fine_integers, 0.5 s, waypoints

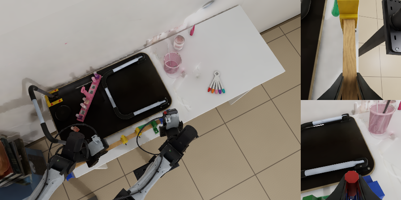R 188 -390 140, 87 -17 -46, -22 -97 -7, 14. L 175 -76 112, -10 -65 -75, -98 -5 17, 16. Camera 15 -224 1249, 23 -12 -97, -45 -89 0
18828,-39024,13956,26164,-3458,15928,1437,17477,-7615,11210,18544,-16613,5086,1602

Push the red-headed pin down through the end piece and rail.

18595,-38956,13321,26161,-3484,15799,792,17518,-7730,11313,18508,-16615,5160,0
